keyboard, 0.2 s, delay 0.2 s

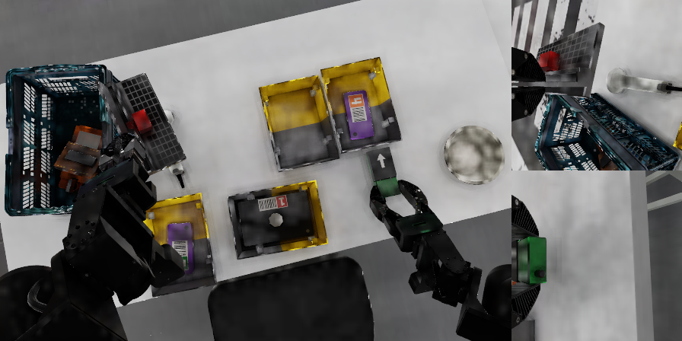R 300 810 53, -16 69 70, -98 1 -22, 50. L -215 553 107, -25 73 63, -89 8 -45, 5. Camera 853, -1 99 12, 100 1 0

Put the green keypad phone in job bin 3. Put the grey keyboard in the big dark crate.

R> x42 L> a27 w1 k1 e1 j2 x5
